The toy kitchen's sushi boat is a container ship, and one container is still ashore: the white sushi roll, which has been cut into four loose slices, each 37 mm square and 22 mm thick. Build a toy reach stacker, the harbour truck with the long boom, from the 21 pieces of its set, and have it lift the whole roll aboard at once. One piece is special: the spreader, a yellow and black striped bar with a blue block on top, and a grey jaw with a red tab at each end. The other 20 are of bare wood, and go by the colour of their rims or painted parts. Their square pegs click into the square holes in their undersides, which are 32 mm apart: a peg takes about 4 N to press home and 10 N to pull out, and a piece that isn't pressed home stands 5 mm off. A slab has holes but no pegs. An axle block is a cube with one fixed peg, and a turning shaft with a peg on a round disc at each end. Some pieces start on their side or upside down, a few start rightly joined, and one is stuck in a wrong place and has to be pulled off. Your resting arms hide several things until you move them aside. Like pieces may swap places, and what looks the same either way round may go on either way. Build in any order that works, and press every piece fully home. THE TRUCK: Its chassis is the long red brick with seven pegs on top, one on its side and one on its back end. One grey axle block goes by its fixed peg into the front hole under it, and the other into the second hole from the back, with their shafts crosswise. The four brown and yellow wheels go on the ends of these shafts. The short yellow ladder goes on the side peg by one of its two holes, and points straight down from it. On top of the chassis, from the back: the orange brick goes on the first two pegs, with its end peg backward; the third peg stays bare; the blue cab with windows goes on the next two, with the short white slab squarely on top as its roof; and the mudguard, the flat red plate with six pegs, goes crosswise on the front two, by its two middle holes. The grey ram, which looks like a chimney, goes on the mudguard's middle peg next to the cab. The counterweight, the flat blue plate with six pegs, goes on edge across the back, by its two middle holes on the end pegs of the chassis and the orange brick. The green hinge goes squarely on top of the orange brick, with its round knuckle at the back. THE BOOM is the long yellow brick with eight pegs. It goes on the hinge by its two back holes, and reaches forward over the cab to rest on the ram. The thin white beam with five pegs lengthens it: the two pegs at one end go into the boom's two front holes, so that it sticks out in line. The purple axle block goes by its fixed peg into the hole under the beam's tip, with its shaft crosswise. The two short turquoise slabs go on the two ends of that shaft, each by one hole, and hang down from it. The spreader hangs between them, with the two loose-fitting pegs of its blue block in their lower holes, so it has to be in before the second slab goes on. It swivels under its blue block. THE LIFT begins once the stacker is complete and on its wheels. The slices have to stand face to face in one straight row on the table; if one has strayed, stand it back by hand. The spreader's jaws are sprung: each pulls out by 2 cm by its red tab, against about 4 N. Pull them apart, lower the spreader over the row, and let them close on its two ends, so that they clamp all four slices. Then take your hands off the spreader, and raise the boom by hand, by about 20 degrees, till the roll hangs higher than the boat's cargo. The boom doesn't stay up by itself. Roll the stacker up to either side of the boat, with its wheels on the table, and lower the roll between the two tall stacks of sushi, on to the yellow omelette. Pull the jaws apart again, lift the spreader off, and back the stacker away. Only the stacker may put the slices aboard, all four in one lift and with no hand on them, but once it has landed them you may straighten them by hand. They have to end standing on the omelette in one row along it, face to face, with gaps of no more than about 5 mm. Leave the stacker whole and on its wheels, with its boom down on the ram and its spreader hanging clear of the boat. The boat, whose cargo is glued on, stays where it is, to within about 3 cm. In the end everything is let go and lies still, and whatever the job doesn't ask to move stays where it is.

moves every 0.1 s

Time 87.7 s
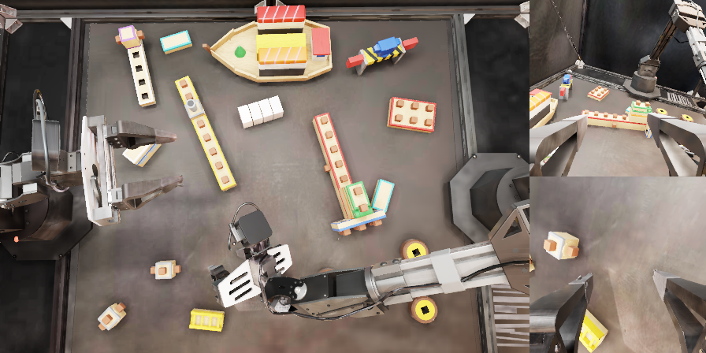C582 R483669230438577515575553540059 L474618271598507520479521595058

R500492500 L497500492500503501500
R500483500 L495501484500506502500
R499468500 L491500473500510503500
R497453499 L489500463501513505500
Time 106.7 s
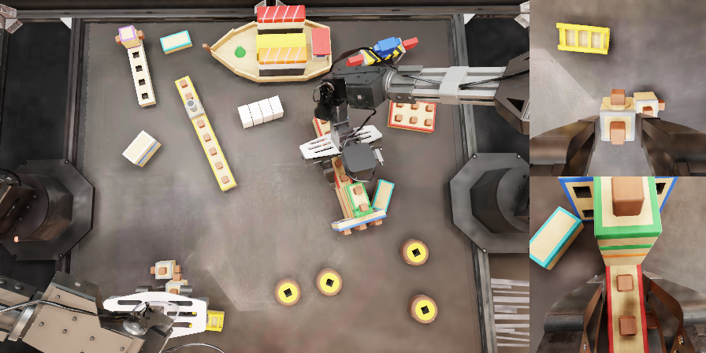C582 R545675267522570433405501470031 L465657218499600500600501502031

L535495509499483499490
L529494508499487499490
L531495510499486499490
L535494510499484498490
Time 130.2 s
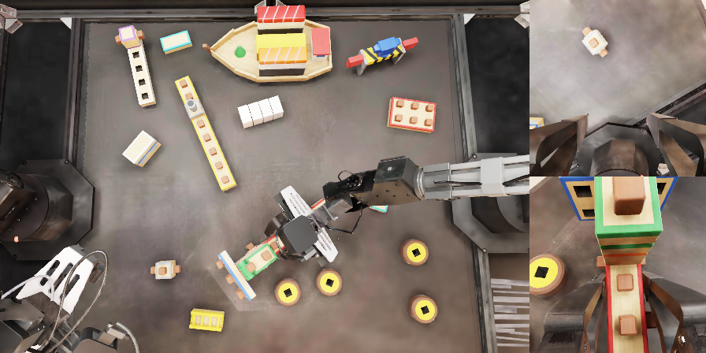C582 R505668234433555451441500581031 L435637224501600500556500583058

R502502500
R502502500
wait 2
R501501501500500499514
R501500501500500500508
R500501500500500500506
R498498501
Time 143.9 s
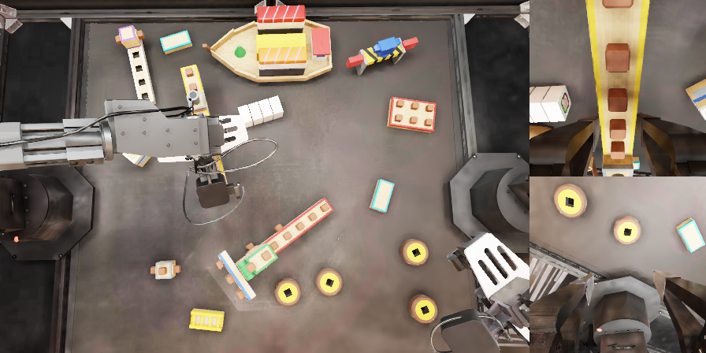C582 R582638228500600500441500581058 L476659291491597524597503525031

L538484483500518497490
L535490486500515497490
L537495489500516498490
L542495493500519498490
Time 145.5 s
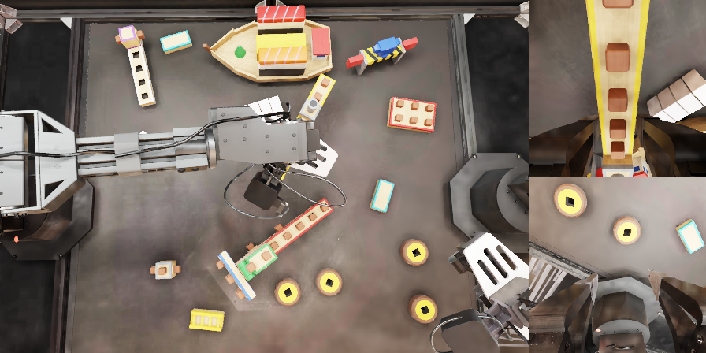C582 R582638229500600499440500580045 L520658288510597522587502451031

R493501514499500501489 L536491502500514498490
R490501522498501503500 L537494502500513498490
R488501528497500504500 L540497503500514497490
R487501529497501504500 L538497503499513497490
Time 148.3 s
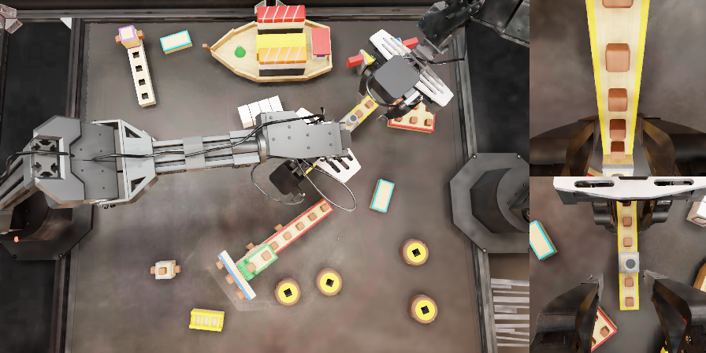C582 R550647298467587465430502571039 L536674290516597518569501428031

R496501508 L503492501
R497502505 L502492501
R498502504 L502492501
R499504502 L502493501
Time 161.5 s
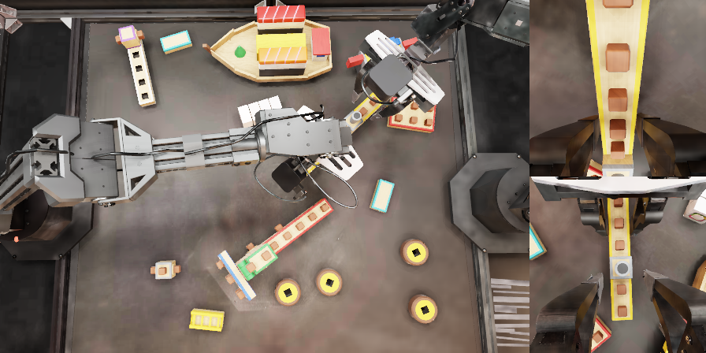C582 R549651299465587465430501572039 L538673291520596518569499428031

L496513499
L496513499
L496514499499500503490
L496514499499500503490
L496513498
L496513499
L496514499
L496516499
L496516499
L496516499
L496515499
L495515499500500503490
L495515499500500503490
L496515498500500503490
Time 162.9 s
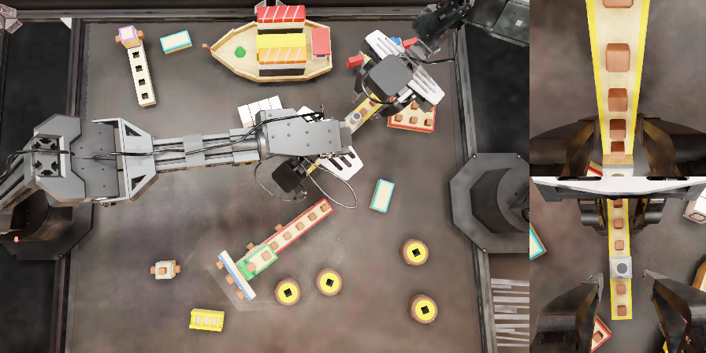C582 R549651299465587465430501572039 L538674291520596518569499427031

L496515499500500503490
L495515499500500503490
L496514499
L495515499499500503490
L495514499499500503490
L495514498500500503490
L495514499500500503490
L495514499500499503490
L496513499
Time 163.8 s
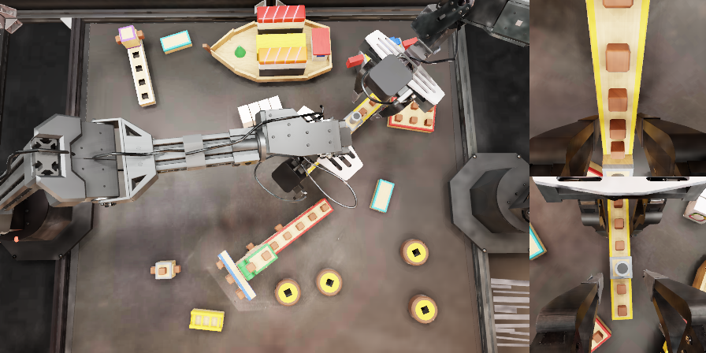C582 R549651299465587465430501572039 L538674291520596518569499428031

L496514499
L496514498499500503490
L496514498499500503490
L496514499
L496514498
L496513498
L496513498
L496513498
L496513498
L496513499
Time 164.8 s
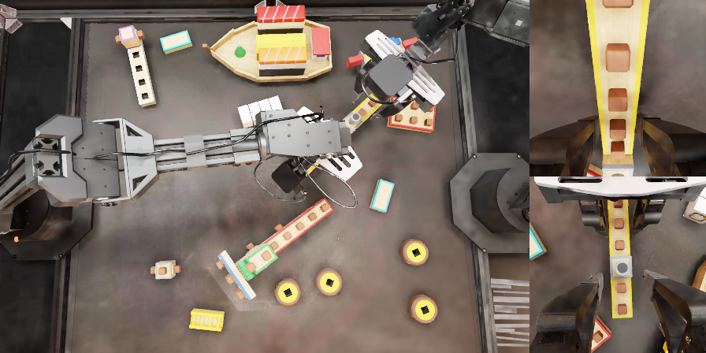C582 R549651299465587465430501572039 L538675291520596517569499428031

L497510498
L498509499
L497509499
L497508499
L498508499
L498508499
R498506499 L497509499
R497513498 L497510499
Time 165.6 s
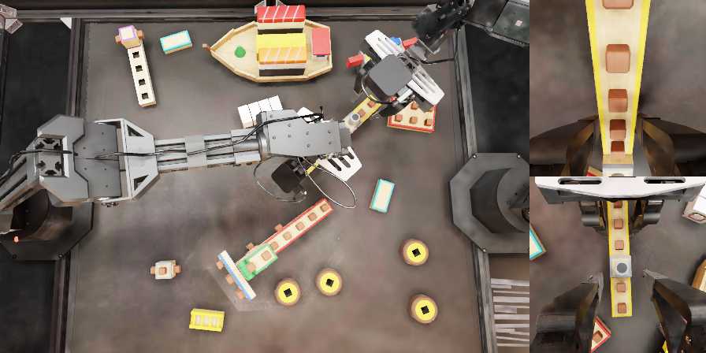C582 R548651300464587465431500572039 L538675291519597517569499428031

R497518496 L498509499
R497520495 L497510499
R497518495500500500500 L497511499
R497515495 L498510499
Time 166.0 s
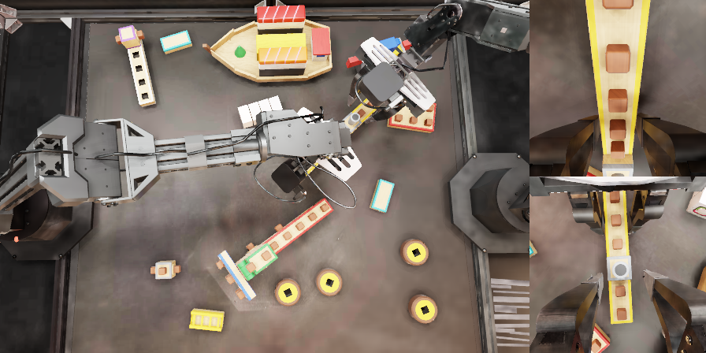C582 R548657300464587466432500573039 L538675291519597517569499428031

R498512495 L498511499
R499511495 L497511499
R499511495 L497511499
R499511496 L497511499
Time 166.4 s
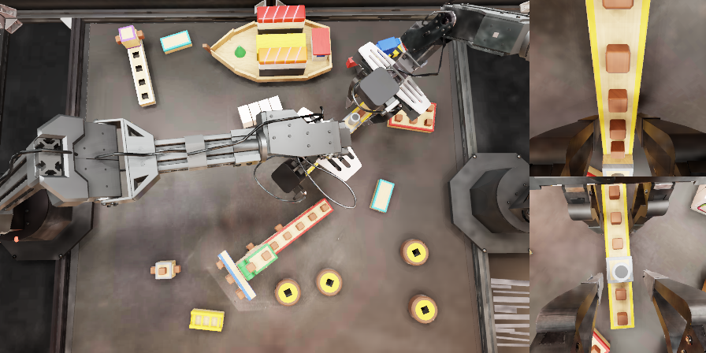C582 R548660300463587467432499573039 L538675291519597517569499428031

R499511496 L497512499
R499508496 L497512499
R499504496 L497512499
R499503496 L497512499
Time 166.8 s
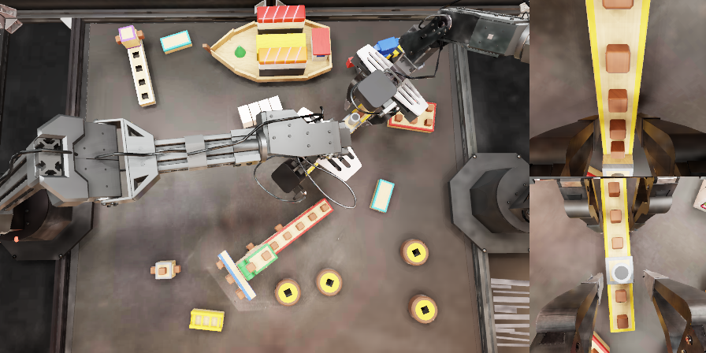C582 R548662300464587467432500573039 L538675291519597517569499428031

R499502496 L497512499
R499502496 L497512499
R499502496 L497512499
R499502496 L497512499
R499502496 L497511499
R499502496 L497512499
R500501497 L497512499
L497512499
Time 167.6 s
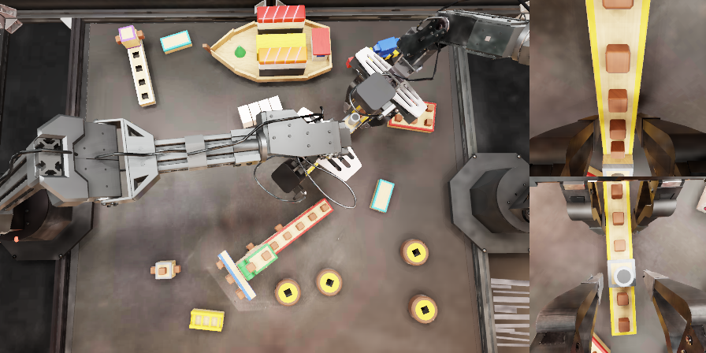C582 R548662299464587466431500573039 L538675291519597517569499428031

L497512499
L497512499
R500501499499500500461 L497512499
R500500500500500500461 L497511499
R500500500500500500476 L497512499
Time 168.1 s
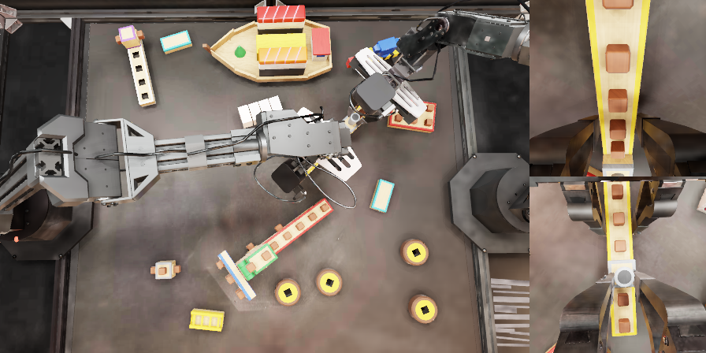C582 R548662298464587466431500573016 L538675291519597517569499428031

R500500500500500500485 L497512499
R500500500500500500485 L497512499
R500500500500500499485 L497511499
L497512499
L497512499
L497512499
L497512499
L497512499
L497512499
L497511499
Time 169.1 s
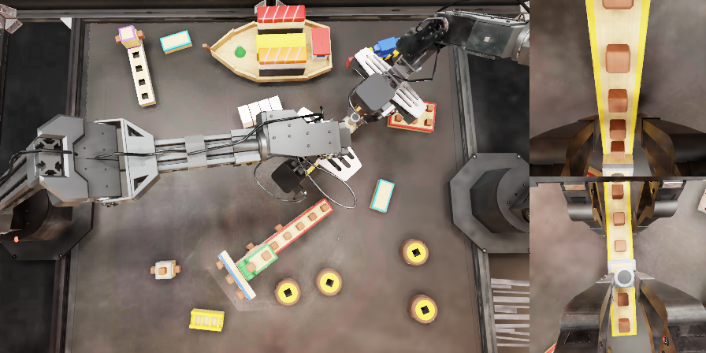C582 R548662298465587466431500572016 L538675291519597517569499428031

L497512499
R500497500 L497513499
R500494500 L497514499
R500492500 L497514499
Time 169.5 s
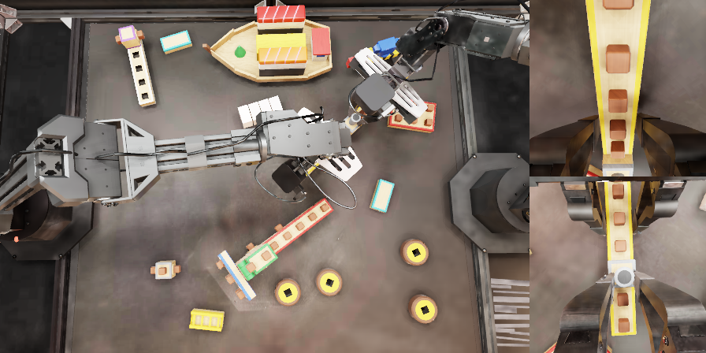C582 R548662298465587466431501572016 L538675290520596517569499427031

R498489501 L496515499
R498486501 L495515500
R497484501 L494516500500499503490
R496482501501500503490 L494516501500499503490
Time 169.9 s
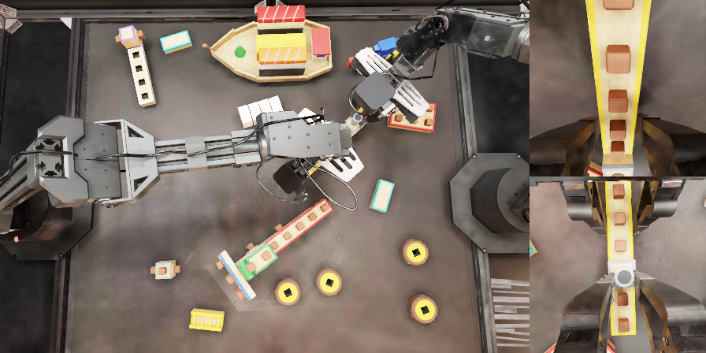C582 R549662298468588465431504572016 L540675290522596518568498427031

R495480502501500504490 L493516500500499504490
R495478502501500504490 L492517501499499505490
R494477502502500504490 L491518501499499505490
R493476502502501505490 L490519501499499505490
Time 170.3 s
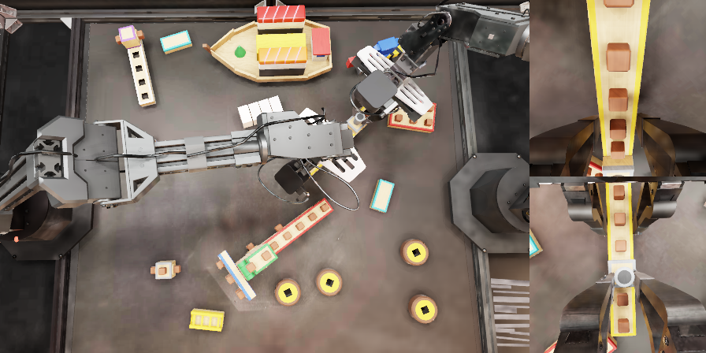C582 R550660298469588464431505572016 L540673290523596518568497427031

R493476502502501505490 L489520501499499505490
R493474502502500505490 L489521501499499506490
R492474502502500505490 L488523501499499506490
R492476503502501506490 L487525500499499507490
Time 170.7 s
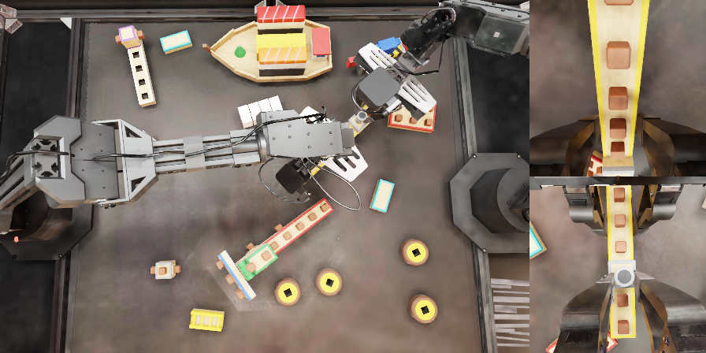C582 R550658298470588464430505572016 L541672290525595518568496427031

R492476502502501506490 L487526500499499507490
R492474503502501506490 L486527500499499507490
R492475502502501506490 L486527501498499507490
R491477503502501506490 L486529500498499508490
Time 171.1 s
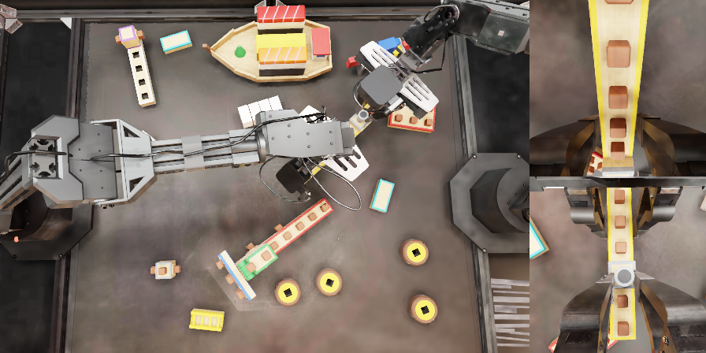C582 R550656298470588464430505572016 L542671290526595519568496427031

R491479503502501506490 L485530499498499508490
R491480503502501506490 L485530500498499508490
R491480503502501506490 L484531500498499508490
R491480503502501506490 L485530500498499508490
R492481503502501506490 L484531500498499508490
R492481503502501506490 L484531500498499508490
R492481503502501506490 L485530500498499508490
